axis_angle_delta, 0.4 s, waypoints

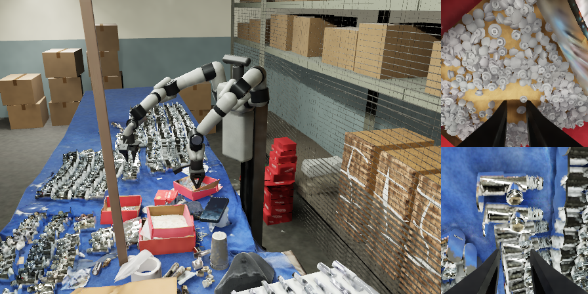R 585 -179 93, 1 2 -100, 72 -69 -1, 29. L 425 147 20, 0 -1 -100, -53 -85 1, 18. Base. Camera 1419 1450 808, -62 -71 -34, -75 66 0

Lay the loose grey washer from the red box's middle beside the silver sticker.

right position: 0.0 0.0 0.0; rotation: 0.19 0.06 -0.98 0.6; gripper: 2.9
left position: 0.0 0.4 0.1; rotation: -0.55 -0.71 0.45 0.3; gripper: 1.9
base: 0.0 0.0 0.0
